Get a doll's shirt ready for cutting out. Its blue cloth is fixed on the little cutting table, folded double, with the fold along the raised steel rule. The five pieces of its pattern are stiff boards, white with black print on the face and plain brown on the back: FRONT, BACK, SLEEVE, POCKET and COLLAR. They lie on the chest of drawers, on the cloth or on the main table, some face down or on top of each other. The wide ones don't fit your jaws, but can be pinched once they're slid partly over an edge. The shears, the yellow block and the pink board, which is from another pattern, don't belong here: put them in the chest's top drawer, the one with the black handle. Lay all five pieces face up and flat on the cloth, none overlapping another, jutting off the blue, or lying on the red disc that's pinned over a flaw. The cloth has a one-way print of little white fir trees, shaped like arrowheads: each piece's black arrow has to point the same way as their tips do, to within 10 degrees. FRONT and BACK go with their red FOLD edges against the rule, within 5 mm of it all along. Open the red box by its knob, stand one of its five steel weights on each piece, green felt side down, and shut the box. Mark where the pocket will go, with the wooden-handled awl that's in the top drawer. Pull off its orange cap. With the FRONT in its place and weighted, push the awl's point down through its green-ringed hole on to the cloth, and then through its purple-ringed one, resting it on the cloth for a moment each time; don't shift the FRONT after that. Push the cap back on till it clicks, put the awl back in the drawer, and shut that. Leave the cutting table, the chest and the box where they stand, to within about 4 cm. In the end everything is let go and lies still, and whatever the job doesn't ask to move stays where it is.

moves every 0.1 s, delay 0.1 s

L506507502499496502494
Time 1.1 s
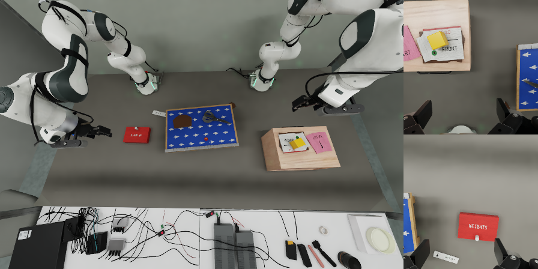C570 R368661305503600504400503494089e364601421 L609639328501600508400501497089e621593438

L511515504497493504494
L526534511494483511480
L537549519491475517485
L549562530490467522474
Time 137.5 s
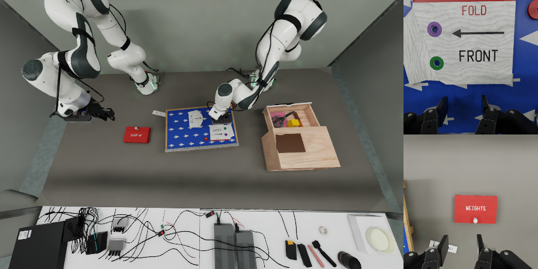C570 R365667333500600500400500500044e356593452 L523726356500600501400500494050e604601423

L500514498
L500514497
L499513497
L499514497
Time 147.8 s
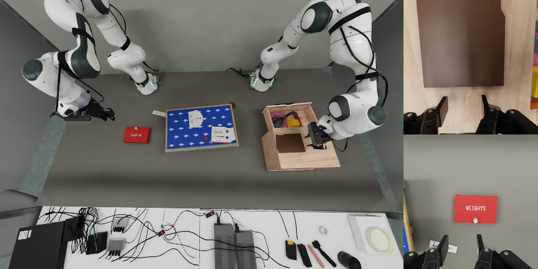C570 R365667333500600500400500500044e356593452 L656708311498600502496498600051e635601421

L500509499
L501508499
L501508500
L501508500
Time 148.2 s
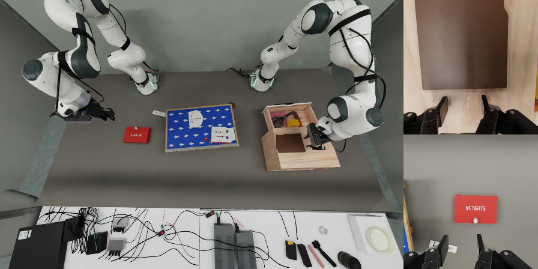C570 R365667333500600500400500500044e356593452 L656709310498600502496498600051e636601420

L501509500
L501508500
L501507500
L501505500
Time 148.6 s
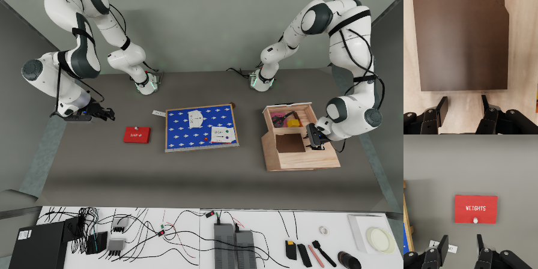C570 R365667333500600500400500500044e356593452 L655710310498600502496498600051e636601420

L501504500
L501504500
L501502501
L501502502
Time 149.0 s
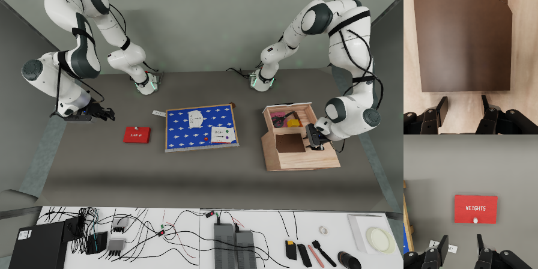C570 R365667333500600500400500500044e356593452 L655711310498600500496499600051e636601420

L501502502
L497501502
L494499502
L488499502
L482497502
L478499502
L477501503
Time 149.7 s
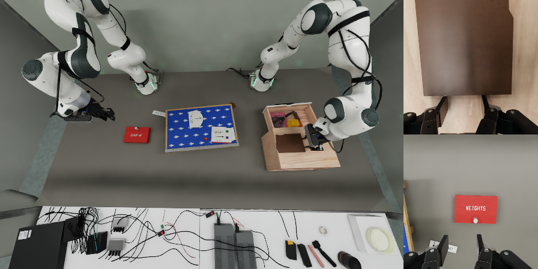C570 R365667333500600500400500500044e356593452 L653711309498600500496500600051e635601420

L482501504
L484502505
L486500505
L486499505
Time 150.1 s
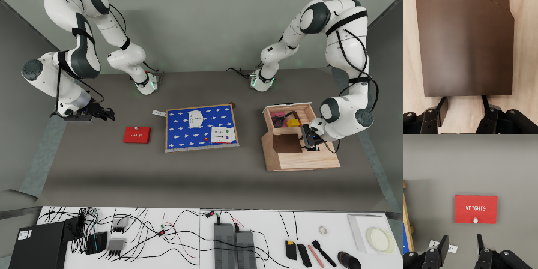C570 R365667333500600500400500500044e356593452 L649711309499600500497500600051e634601420

L486498505
L486500505
L486497505
L487497505
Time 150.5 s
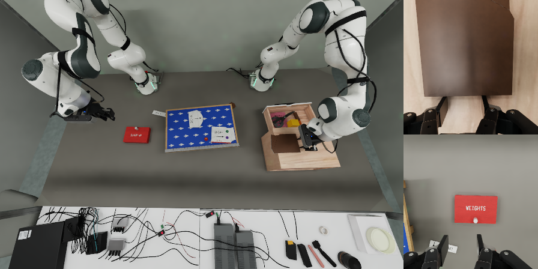C570 R365667333500600500400500500044e356593452 L646711309499600500497500600051e633601420

L490498505
L493500505
L496500505
L497499505
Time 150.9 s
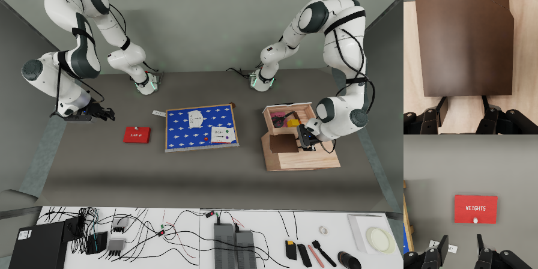C570 R365667333500600500400500500044e356593452 L644711309499600500497500600051e633601421

L497499505
L497498505
L500500500500500500500
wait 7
L501490500
L502481500
L495463500499506495500
L487445500499513489500
L474446502499523481500
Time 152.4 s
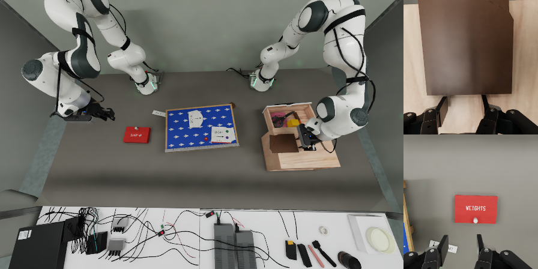C570 R365667333500600500400500500044e356593452 L643708308500600499498501600051e632600422

L463453503499529474500
L457466504501533470500
L457477506502533468500
L462484506504532467500
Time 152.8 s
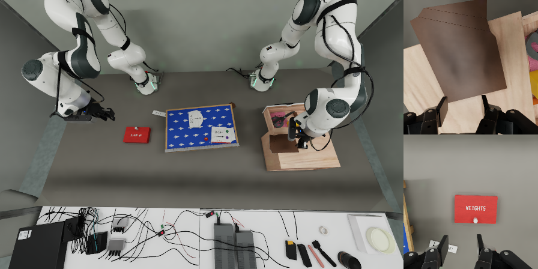C570 R365667333500600500400500500044e356593452 L631696307523597493528500596051e625597427

L467485505505530467500
L471485504508529466495
L473486502509527465495
L474489498512526465495
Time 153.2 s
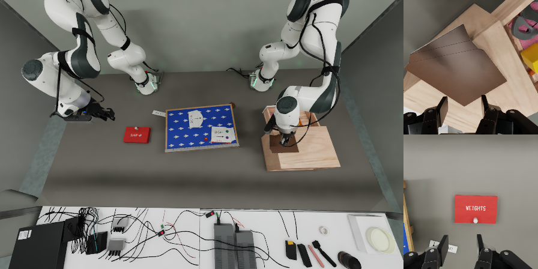C570 R365667333500600500400500500044e356593452 L618694309550586486555481581048e619597427

L474493495514526464500
L475495491517524464500
L475496487518522464500
L476497485520519463500
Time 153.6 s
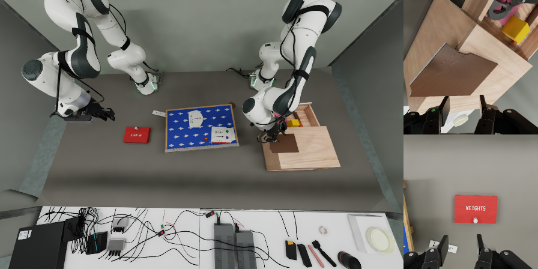C570 R365667333500600500400500500044e356593452 L609693312573565479563450560046e613600423

L477499485521517463500
L478501485523514462500
L478502486523511462500
L480503486524508461500
